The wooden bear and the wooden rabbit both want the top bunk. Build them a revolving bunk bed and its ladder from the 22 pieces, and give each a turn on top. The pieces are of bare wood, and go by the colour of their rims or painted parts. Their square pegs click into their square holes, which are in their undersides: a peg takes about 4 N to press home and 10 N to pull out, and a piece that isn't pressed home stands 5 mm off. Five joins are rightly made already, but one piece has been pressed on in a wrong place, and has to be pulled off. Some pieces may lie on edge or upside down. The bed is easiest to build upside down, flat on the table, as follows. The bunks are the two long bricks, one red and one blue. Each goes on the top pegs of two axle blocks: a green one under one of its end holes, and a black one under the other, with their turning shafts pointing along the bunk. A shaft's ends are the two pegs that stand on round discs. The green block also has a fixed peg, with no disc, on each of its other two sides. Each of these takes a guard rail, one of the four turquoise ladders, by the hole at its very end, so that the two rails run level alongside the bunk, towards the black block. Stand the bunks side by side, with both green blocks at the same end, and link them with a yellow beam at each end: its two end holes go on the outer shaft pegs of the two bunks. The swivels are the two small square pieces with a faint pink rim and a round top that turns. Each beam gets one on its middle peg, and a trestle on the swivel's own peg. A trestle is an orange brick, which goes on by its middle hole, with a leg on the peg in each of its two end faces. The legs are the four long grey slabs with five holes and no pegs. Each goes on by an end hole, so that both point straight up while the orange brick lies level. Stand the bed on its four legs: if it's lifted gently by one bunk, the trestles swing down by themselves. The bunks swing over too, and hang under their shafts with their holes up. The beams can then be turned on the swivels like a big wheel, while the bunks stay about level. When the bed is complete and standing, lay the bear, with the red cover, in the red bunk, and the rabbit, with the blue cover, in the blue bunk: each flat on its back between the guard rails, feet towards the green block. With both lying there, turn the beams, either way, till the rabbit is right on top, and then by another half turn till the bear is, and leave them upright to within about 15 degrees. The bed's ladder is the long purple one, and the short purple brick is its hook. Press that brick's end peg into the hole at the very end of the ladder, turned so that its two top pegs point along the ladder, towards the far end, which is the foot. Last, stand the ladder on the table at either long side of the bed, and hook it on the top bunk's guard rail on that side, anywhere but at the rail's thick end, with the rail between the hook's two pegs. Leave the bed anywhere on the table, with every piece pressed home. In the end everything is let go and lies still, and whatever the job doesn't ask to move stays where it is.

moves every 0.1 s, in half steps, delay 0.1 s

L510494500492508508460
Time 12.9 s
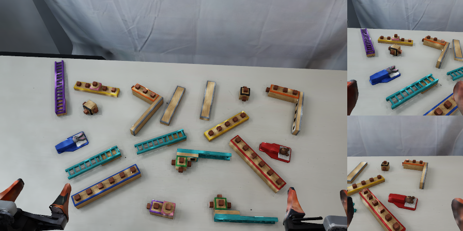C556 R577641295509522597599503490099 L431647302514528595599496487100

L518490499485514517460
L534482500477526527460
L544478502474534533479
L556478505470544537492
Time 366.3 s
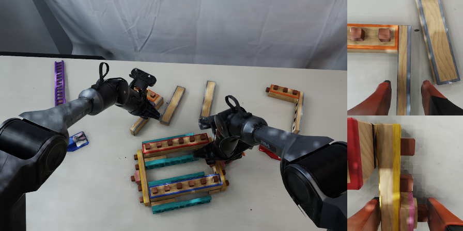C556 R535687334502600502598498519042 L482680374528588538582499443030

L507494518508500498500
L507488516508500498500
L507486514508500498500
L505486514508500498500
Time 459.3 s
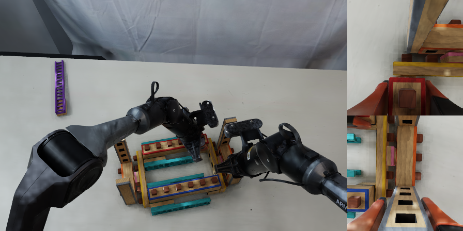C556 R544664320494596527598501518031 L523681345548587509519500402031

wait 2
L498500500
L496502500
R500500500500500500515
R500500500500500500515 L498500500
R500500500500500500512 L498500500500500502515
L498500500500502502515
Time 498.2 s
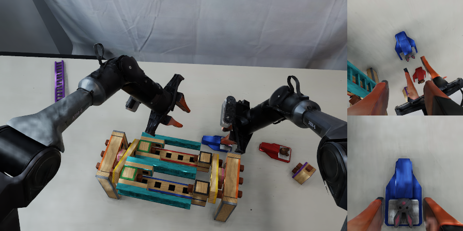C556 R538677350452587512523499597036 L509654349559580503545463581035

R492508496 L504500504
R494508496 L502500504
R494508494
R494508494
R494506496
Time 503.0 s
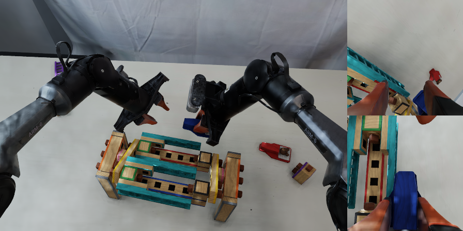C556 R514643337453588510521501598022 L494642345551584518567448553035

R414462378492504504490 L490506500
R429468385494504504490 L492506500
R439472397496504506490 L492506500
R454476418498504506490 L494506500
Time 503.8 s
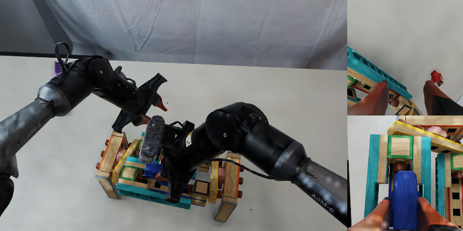C556 R494635304452587504521507597022 L493643345550585519567449554035

R494512490
R496510498
R494502500
R494496500
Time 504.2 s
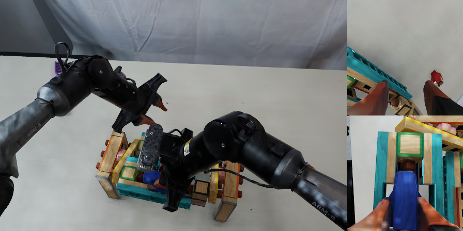C556 R494638302452587504522507597022 L493643345550585519567449554035

R494494500
R494494500
R494494500
R496494500
R498496500
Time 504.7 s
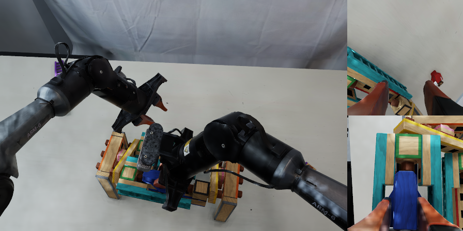C556 R493637303451587505522507597022 L493643345550585519567449554035

hold
hold
hold
hold
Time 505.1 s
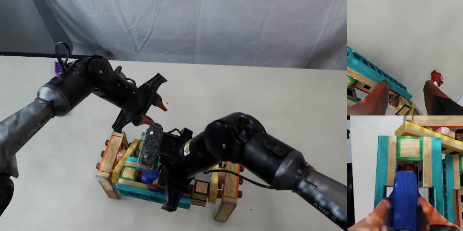C556 R493637302450586505522507597022 L493643345550585519567449554035

R500498504502500500490
R500498506504500502490
R500504506
R502512506
R502522502
R502530502
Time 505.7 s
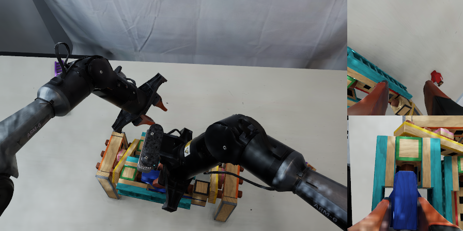C556 R493638303449586506521506598022 L493643345550585519567449554035

R500532502
R500534502
R500532502
R498530500
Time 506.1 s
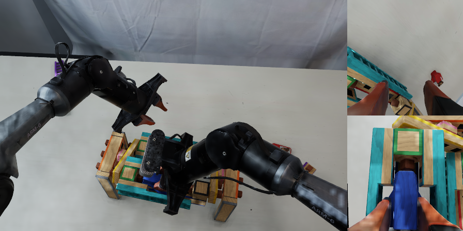C556 R493642303449585507522505598022 L493643345550585519567449554035

R498526500
R498522500
R498524498506502496490
R498526494512502493490
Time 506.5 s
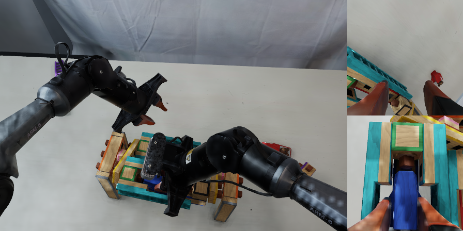C556 R493645302448585508522504598022 L493643345550585519567449554035

R498528492510502494490
R502526494506502496490
R502524494
R502524496
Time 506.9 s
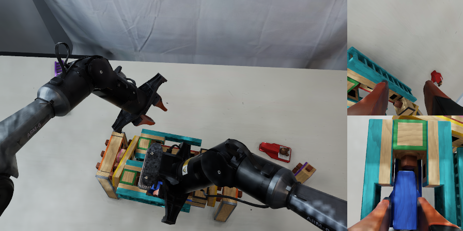C556 R493649301450586512522500598022 L493643345550585519567449554035

R502524496
R500524498
R500520498
R500522498
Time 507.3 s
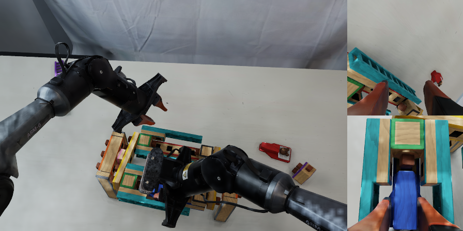C556 R493651300450585513523499597022 L493643345550585519567449554035

R500526498
R500526498
R500522498
R500518500
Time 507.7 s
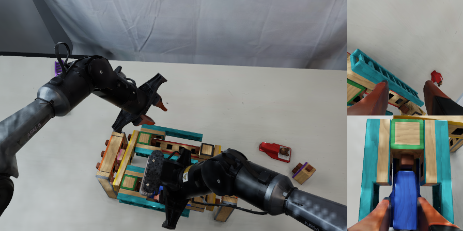C556 R493653300449585513523499597022 L493643345550585519567449554035

R500514500
R502514500
R502514500
R500514500
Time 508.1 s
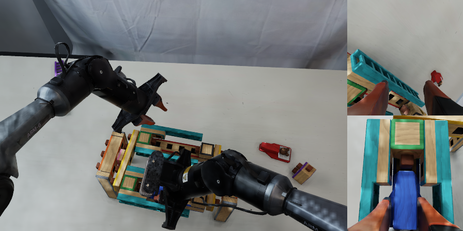C556 R493653300450585513523499597022 L493643345550585519567449554035

R500512500
R502508500
hold
hold
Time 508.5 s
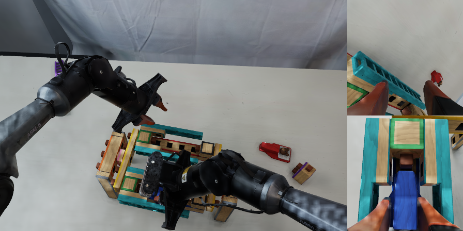C556 R493655300450586512523499597022 L493643345550585519567449554035

hold
hold
R500500500500500500514
R498500500502500500506
R498480500
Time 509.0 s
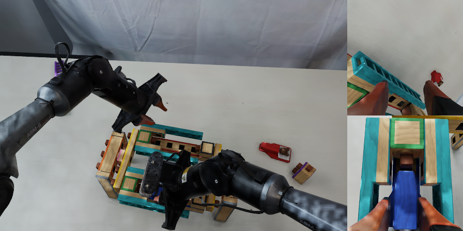C556 R493655300450586512523499597030 L493643345550585519567449554035

R498460500
R505424512
R511394522502500500500
R543400558504504496507
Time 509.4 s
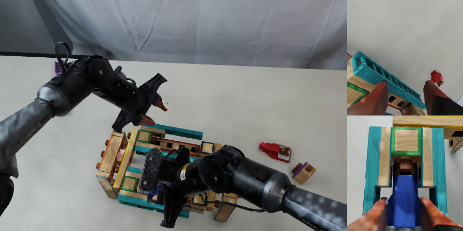C556 R492649301451586512522499598028 L493643345550585519567449554035

R574422593506508490507
R601452609505508486500
R613472611505506484500
R621496604503504484500
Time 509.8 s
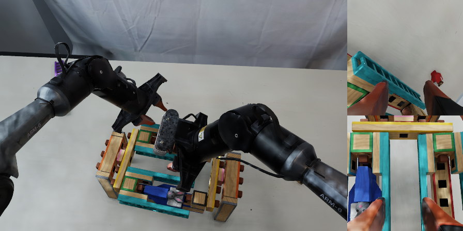C556 R503638316455587517527495596034 L493643345550585519567449554035

R627508598501502484500
R630522588499502486500
R630530578497500488500
R631542566496500490500
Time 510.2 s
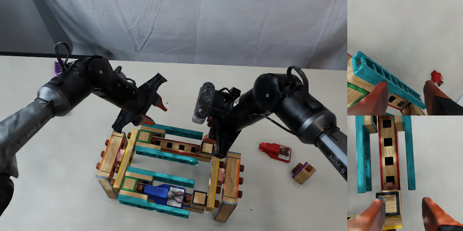C556 R527642335464591519530492595034 L493643345550585519567449554035

R631550556496500494500
R628562544494500496500
R628568534
R625580520494500500500
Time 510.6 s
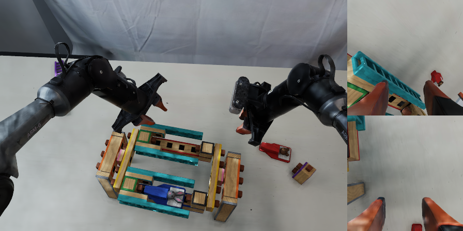C556 R547650343467593518531493595034 L492643345550585519567449554035

R625588508492500502500
R612582501
R602576495496502502500
R580562492
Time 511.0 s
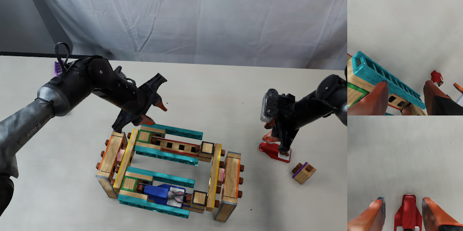C556 R567665344466593513532498595034 L493643345550585519567449554035

R566552489498502504500
R548540490
R538532490
R518526493
